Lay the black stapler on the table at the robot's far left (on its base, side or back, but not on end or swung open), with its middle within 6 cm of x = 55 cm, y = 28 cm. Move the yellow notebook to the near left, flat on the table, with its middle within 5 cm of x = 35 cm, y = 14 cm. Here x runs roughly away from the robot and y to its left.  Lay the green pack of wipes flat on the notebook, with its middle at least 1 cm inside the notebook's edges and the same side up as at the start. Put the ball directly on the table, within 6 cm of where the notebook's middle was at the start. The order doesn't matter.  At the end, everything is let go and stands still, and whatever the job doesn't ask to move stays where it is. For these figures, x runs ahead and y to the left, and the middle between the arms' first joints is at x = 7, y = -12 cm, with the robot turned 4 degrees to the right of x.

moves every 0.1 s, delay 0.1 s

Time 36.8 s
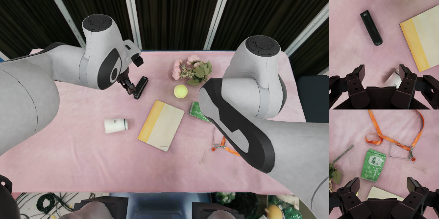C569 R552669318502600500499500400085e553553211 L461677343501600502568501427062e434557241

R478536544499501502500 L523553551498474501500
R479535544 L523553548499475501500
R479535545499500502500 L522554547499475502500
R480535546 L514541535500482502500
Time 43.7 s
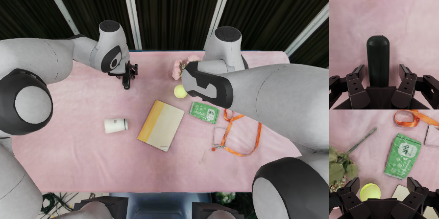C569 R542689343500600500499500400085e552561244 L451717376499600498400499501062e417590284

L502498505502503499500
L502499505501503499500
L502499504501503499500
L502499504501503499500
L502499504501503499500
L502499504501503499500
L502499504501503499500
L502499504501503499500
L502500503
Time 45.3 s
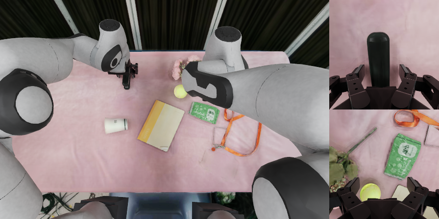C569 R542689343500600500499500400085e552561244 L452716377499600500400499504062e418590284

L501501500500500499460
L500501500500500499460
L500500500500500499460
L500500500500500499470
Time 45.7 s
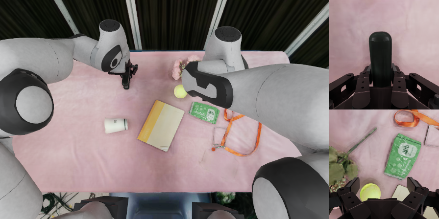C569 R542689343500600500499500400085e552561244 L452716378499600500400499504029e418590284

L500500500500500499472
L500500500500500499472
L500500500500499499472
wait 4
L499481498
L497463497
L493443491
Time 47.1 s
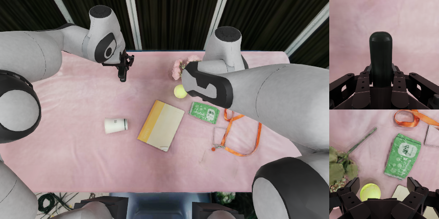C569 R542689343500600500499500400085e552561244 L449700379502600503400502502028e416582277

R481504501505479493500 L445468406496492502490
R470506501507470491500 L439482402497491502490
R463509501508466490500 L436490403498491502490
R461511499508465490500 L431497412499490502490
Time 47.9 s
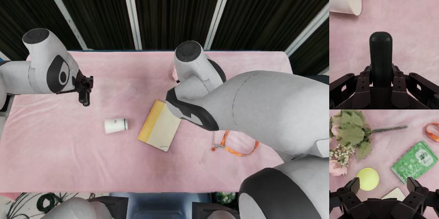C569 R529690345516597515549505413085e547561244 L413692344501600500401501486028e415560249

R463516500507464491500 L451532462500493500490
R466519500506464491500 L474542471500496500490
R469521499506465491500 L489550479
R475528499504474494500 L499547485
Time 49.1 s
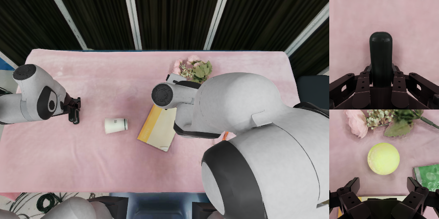C569 R514710344520590538591497458085e538570255 L393716332502600501402502479028e403568256

R491506503500499503500 L500500496499498502490
R491505502 L500500496499498502490
R492505501 L500500496499498502490
R492506500 L500500496499498502490
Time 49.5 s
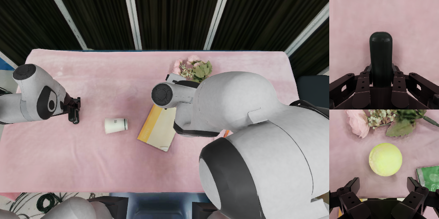C569 R514711345520590538591498458085e538571257 L393716332502600501402502479028e403568256

R492506500 L500500496499498502490
R492506499 L501500496
R492506499 L501499496
R492506499 L501499496
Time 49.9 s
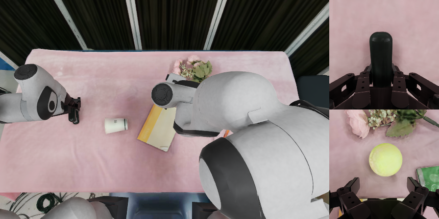C569 R514711345520590538591498458085e538571257 L392716332500600501402501478028e403568256

R492506499 L500499496
R492506499 L500499496
R493506499 L500499496
R496506500 L501499496
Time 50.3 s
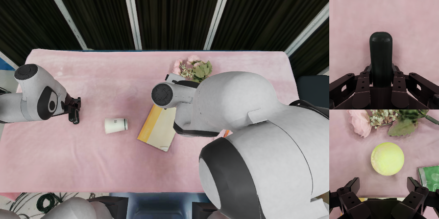C569 R513711345518590539591499459085e538571257 L392716332500600501403500478028e403568256

R498505501 L501499496
R499503502 L501499496
R499502502 L501499496
R499501502 L501499496
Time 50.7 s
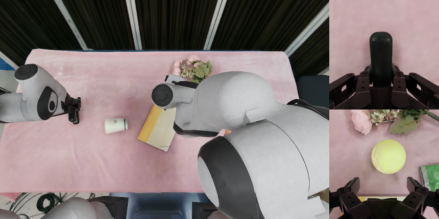C569 R512712345518591538591499459085e537572257 L392716332500600501403500478028e403568256

R498501501 L501499497
R498501501 L500498498
R498501501 L500498499
R499501501 L500497499
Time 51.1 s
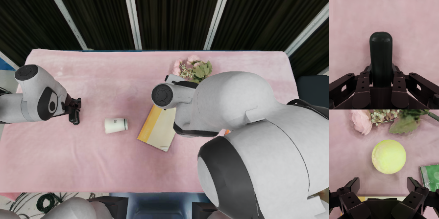C569 R512712345517591538591499460085e537572257 L393716331500600500403500478028e403568256

R499501501 L500497499
R499501501 L500497499
R499501501 L500497499
L500497499
L500497499
L500497499
L500497499
L500498499
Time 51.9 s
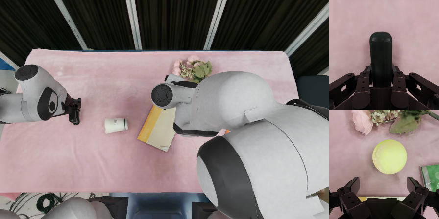C569 R512712345517591538591500459085e537572257 L393716331500600500403500478028e403568256

L500498499
hold
hold
hold
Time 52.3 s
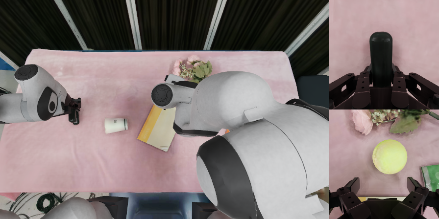C569 R512712345517591538591500459085e537572258 L393716331500600500403500478028e403567255

hold
R500508501 L500500499500500500534
R500517501 L500500499500500500534
R500520501 L500500500500500500534
R499521502 L500500500500500500525
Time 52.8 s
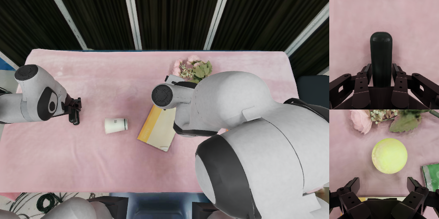C569 R512713345517591538591500458085e537572258 L393716331500600500403500478037e404567255

R498517499 L500501499499500500513
R496512497
R495506492 L501486499
R494501489 L500471499
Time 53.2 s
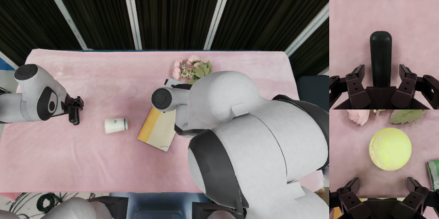C569 R511719344517591537591500458085e534576261 L392715331500600501403500478062e404566255

R494501482501501500500 L500455499
R493501476500503500500 L499444498
R494501469500505500500 L492441494500499498500
R496501463499507500500 L485443489
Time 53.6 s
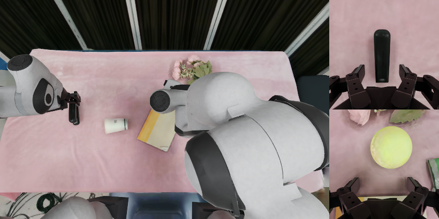C569 R511719344518590539590501457085e533576261 L393705332498600500403498477062e408563250

R498502458498509500500 L472448483500496497500
R500502456498510499500 L461454480500493497500
R502502455497510499500 L453459478501491496500
R502502454497511499500 L449462479501491496500
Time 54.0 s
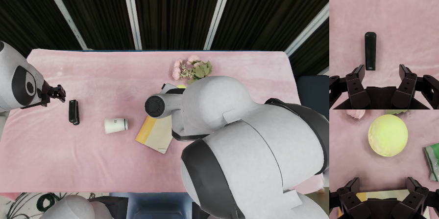C569 R508719340520590539587502451085e531574258 L385688329496600499404496472062e418556239

R502502454497511499500 L448463481501491496500
R500500500500500500500 L500500500500500500500
R500500500500500500500 L500500500500500500500
R502500509 L510508503
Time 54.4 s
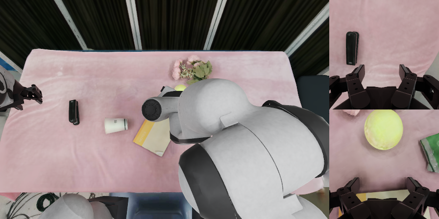C569 R507719337522590539585502447085e530574257 L371677322495600499408495462062e421554232

R503501507 L503506502
R503501505 L498505501
R502502503 L498504501
R502502501 L498504501
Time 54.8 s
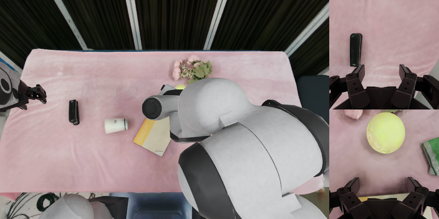C569 R507719338522589539584503446085e530574257 L373677323495600498407495463062e422554232

R502501501 L498504501
R502501501 L498504501
R502501501 L498504501
R502500497 L498504501
R502500492498499500500 L498504502
R502500488497499499500 L498504502
R502500483497499499500 L498504502
R502500479496500499500 L498504502
R502500475496500499500 L498504502
R502499471495501499500 L498504502
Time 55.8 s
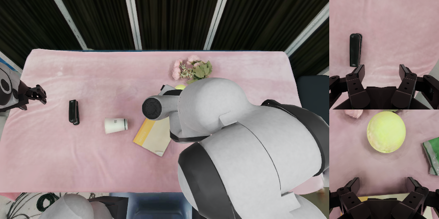C569 R507719338522589539585503447085e530574257 L373677322495600498407495463062e422554232

R502499467495501499500 L499503503
R501499464495503499500 L499503503
R502499463495504499500 L500502503
R502499463496506499500 L500501503
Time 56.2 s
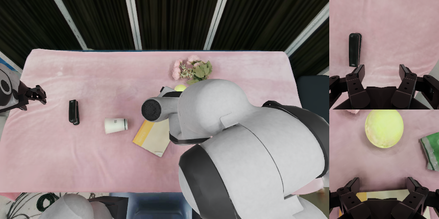C569 R507719335522590538585502447085e530573256 L372678322495600499408495462062e422554232

R502499464496507499500 L500501503
R501498464497508499500 L499501503
R500498465497509499500 L499501503
R500498464498509499500 L500501502
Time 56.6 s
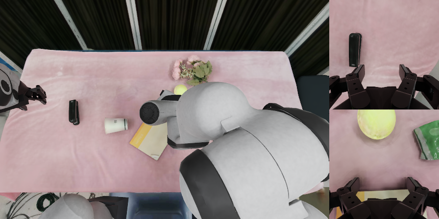C569 R507719331523591536583501444085e530572255 L372678322495600499408495462062e421554233

R499498464498509499500 L500501502
R500498464498510499500 L500500502
R499498463498510499500 L500500502
R499498463498510499500 L500500502
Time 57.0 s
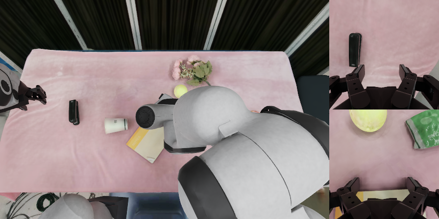C569 R505719326526591534578501438085e530571253 L372678322495600499408495462062e421554233

R498498462498510499500 L500501502
R498498462498511499500 L500501502
R497498461498511500500 L500500502
R497498461498511500500 L500500502
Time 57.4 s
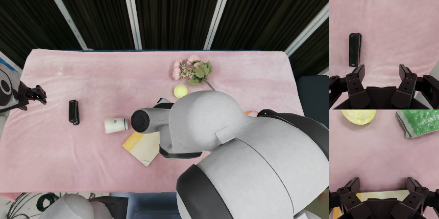C569 R504719321529590531573500432085e529570251 L372678322495600499408495462062e421554233

R496498461498511500500 L500500502
R496498461498511499500 L500500502
R500500500500500500500 L500500502
R500500500500500500500 L500500502
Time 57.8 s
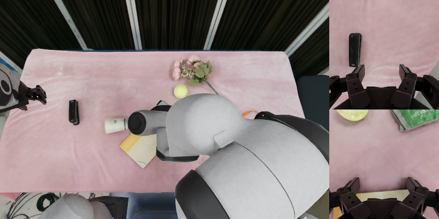C569 R503719318530591530569501428085e528569250 L372678322495600499407495462062e421554233

R502500503 L500500502
R503500502 L500500502
R502501501 L499500503
R502501501 L499500503
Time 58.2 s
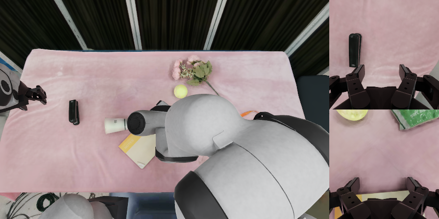C569 R502719318530591530569502427085e528569250 L372678322495600499407495463062e421554233

R502501501 L499500503
R502501501 L499500502
R502500501
R502500501
R502500501
R500499497
R499498494499500499500
R497498489
R495498485499501499500
R494498481499502499500
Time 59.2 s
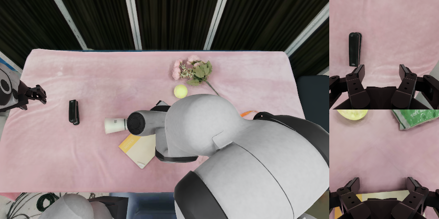C569 R502719318529591530569502428085e528569250 L372678323495600499407495463062e421555233

R494498478499504499500
R493498475499505499500
R492498472499505499500
R492498469498506499500
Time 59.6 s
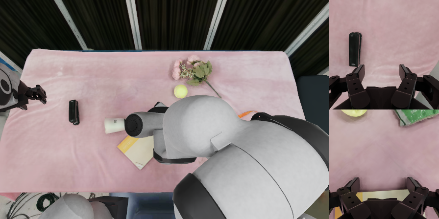C569 R500719316530591530569501427085e527569249 L372678323495600499407495463062e421555233

R493498468498507499500
R493498466498508499500
R494498466499509499500
R494497465499510499500
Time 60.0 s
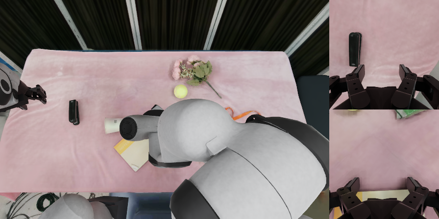C569 R498719313532590529566501425085e526569248 L372678323495600499407495463062e421555233

R494498464498511500500
R494498463498511500500
R494498463498511500500
R493498463499512500500
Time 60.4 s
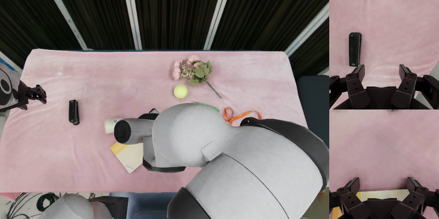C569 R495719308534590526561500421085e525569247 L372678323495600499407495463062e421555233

R492498463499512500500
R492498463499512500500
R491498463498512500500
R491498463498512500500
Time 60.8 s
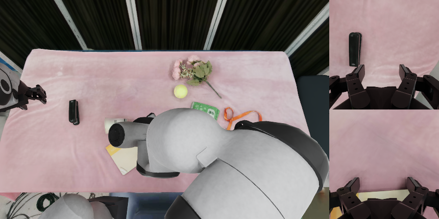C569 R493719303536590523553501415085e524569246 L372678323495600499407495463062e421555233

R490498464499512499500
R490499465499512499500
R489499466499512499500
R488499468499512500500
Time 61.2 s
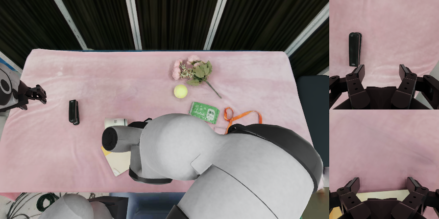C569 R489719297538591520545501411085e522568244 L372678323495600499407495463062e421555233

R487499469499512500500
R486499470499512500500
R485500471498512501500
R483500472498512501500
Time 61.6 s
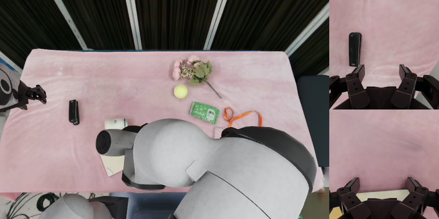C569 R486719292539591517538501408085e521568243 L372678323495600499407495463062e421555233

R483500473498512501500
R482500474498512501500
R483500476498512501500
R483501477498512501500
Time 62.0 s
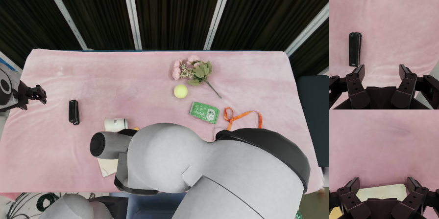C569 R481719286537592512528501404085e520568242 L372678323495600499407495463062e421555233

R482501477498512501500
R482501477498512501500
R481502477498511501500
R480502477498511501500
